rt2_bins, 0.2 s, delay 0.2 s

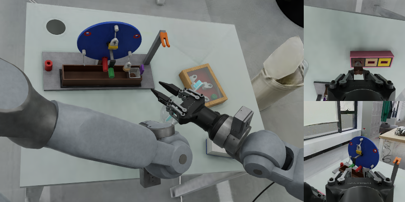R 503 -82 222, 72 60 -34, 64 -77 0, 30. L 446 1 71, 48 8 -87, -15 99 1, 23. Camera 161 195 880, 40 -33 -86, -13 -94 31

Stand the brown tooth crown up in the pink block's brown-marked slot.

0 128 128 128 128 128 128 180 129 127 126 128 128 128 231
